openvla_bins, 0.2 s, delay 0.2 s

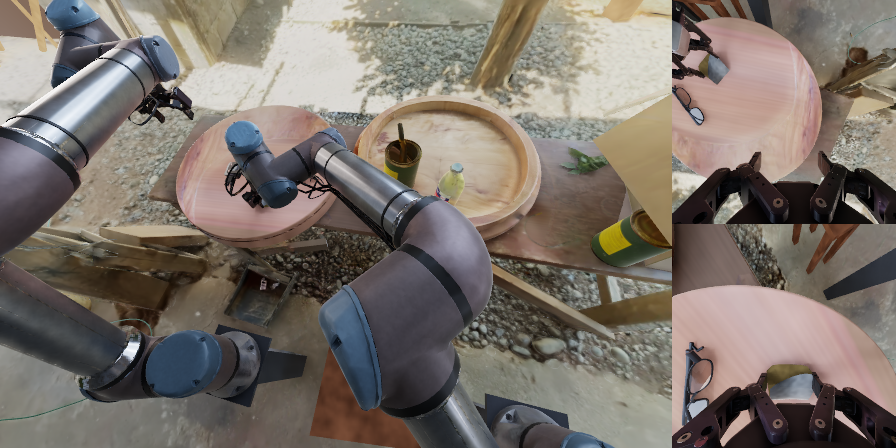R -214 -87 852, -6 32 95, -69 67 -27, 71. L -477 -318 799, 11 27 96, -99 6 9, 87. Camera 764, -11 -47 -88

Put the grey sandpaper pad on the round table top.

130 121 105 128 128 128 255 128 128 128 128 128 128 254
